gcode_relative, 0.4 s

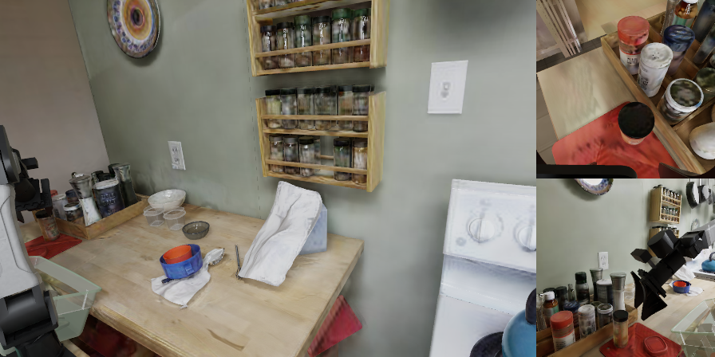R 205 487 114, 35 66 -66, 88 -48 -1, 68. Camera -116 -633 494, 78 54 -33, 54 -83 -8

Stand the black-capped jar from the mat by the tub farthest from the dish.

G91 G1 X0.3 Y0.9 Z-0.5 A0.3 B0.0 C0.1 S67.6
